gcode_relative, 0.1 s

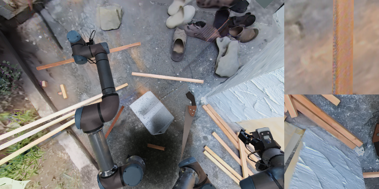R 371 -283 440, 49 -4 -87, 1 100 -4, 87. L 719 761 57, 5 3 -100, -88 -47 -6, 23. Camera 276 230 1242, 19 5 -98, 23 -97 0

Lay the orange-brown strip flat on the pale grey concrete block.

T2 G91 G1 X1.5 Y-3.7 Z2.0 A0.0 B0.0 C0.0 S0.0
